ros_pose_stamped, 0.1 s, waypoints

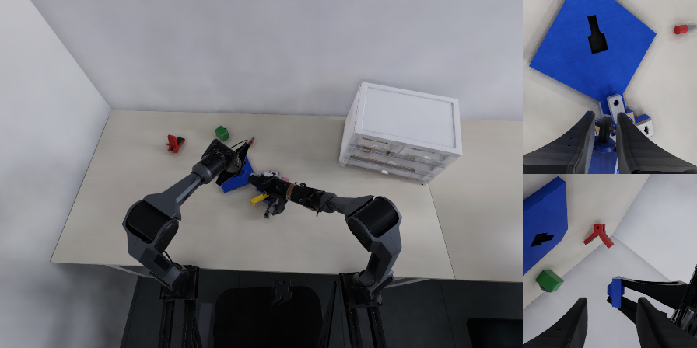R 314 58 158, 43 86 -27, -41 46 79, 34. L 358 124 162, 35 -5 -94, 76 -56 32, 14. Camera -93 13 992, 46 2 -89, 3 -100 -1
right_pose: {position: {x: 0.3142, y: 0.0584, z: 0.1583}, orientation: {x: -0.060, y: 0.796, z: 0.518, w: 0.306}}
right_gripper: {position: 0.0340}
left_pose: {position: {x: 0.3577, y: 0.1239, z: 0.1621}, orientation: {x: 0.872, y: 0.455, z: 0.147, w: 0.104}}
left_gripper: {position: 0.0144}

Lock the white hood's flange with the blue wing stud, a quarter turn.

right_pose: {position: {x: 0.3133, y: 0.0584, z: 0.1612}, orientation: {x: -0.053, y: 0.795, z: 0.522, w: 0.305}}
right_gripper: {position: 0.0339}
left_pose: {position: {x: 0.3578, y: 0.1242, z: 0.1623}, orientation: {x: 0.872, y: 0.455, z: 0.148, w: 0.104}}
left_gripper: {position: 0.0000}
